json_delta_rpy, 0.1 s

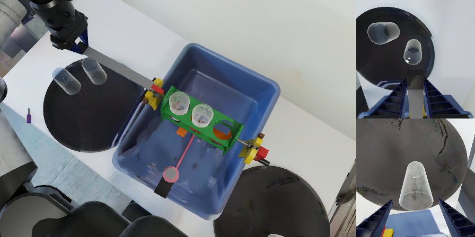R 237 -339 131, 5 26 -96, -98 18 0, 88. L 376 519 218, -1 0 -100, 100 7 -1, 30. Camera 190 22 935, 23 16 -96, 57 -82 0

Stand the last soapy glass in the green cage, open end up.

{"right": {"position": {"x": 0.2, "y": 0.8, "z": -2.6}, "grip": 0.86}, "left": {"grip": 0.00}}
